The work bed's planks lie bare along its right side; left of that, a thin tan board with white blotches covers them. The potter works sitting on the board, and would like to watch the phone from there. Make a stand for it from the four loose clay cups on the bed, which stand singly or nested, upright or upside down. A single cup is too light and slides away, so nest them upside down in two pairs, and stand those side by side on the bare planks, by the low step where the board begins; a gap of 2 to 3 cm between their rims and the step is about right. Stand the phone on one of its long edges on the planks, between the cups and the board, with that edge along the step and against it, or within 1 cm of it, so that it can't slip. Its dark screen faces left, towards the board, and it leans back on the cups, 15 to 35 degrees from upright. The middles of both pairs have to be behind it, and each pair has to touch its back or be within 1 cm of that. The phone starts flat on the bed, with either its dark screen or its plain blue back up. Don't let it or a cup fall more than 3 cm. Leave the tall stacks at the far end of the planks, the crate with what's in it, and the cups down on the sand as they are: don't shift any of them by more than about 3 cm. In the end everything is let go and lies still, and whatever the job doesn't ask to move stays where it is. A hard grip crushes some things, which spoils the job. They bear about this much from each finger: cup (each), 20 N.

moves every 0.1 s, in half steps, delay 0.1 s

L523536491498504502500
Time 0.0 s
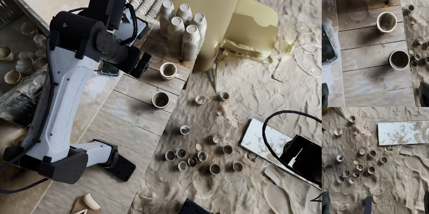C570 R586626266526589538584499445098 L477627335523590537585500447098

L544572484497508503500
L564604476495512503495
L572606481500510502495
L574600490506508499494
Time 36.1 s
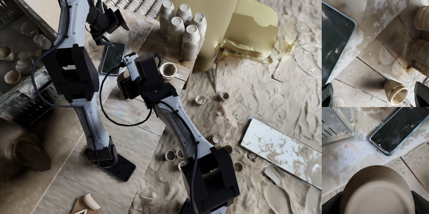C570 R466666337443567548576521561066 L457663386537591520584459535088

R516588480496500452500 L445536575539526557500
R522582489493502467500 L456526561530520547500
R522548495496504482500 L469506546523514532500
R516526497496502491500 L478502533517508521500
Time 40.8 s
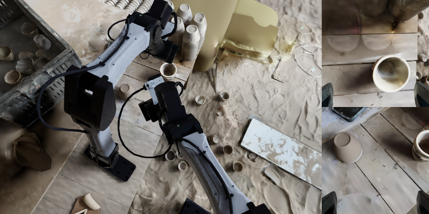C570 R495663320467568566589499545084 L501665363519594529589496454088

R598406471534526515500 L526526486508512507500
R573426478527520511500 L508516507509504502500
R539454490516512509500 L504500518510502500500
R519474494509506504500 L503494516508502498500
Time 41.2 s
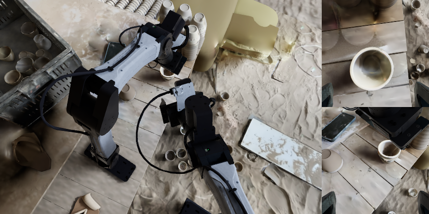C570 R510650316473555579595499533085 L506670358517595528585500448088

R509482496507502503500 L503492514506502499500
R509482496507502503500 L503492512
R509482496507502503500 L503492512
R509482496507502503500 L503492512
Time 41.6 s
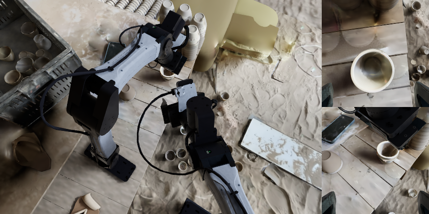C570 R510650315473554580595500532085 L506670358518594528585500448088

R505482497507502503500 L502492510
R503484497507500503500 L502494510
R500492500 L502494508
L502494508
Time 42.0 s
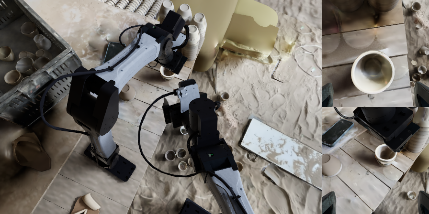C570 R512647315474551582595500531085 L506670359518594529585500447088

L501496506
L503496503
hold
hold
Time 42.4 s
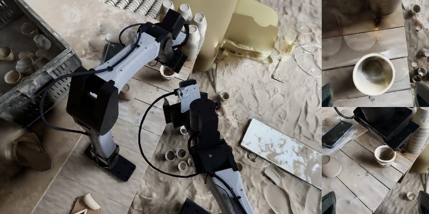C570 R512647315474551582595500531085 L507669360518593530585501447088

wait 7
L498528498
L498554498
L498576498500498500495
L495588497498498500495
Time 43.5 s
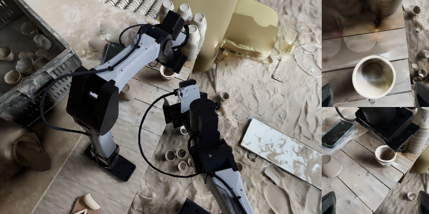C570 R512647315473551582595500531085 L507672360519593531585501447087

L500574502500500500494
L503560505
L503542505
L500534502
